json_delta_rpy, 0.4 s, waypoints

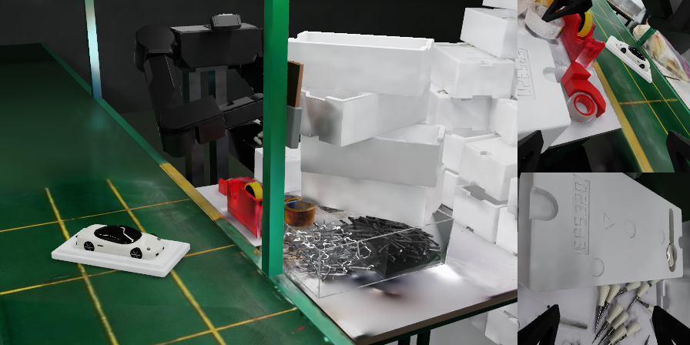R 250 147 167, -47 55 -69, 0 79 62, 73. L 22 133 176, 75 -61 -25, -38 -71 59, 100. Camera 1963 -721 793, -86 38 -35, 41 91 0

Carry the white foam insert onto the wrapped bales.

{"right": {"position": {"x": 7.6, "y": 1.7, "z": -4.9}, "rotation": {"roll": -1.6, "pitch": -1.1, "yaw": -0.4}, "grip": 0.75}, "left": {"position": {"x": -0.2, "y": 2.8, "z": -2.7}, "rotation": {"roll": 0.1, "pitch": 0.2, "yaw": 1.0}, "grip": 0.99}}
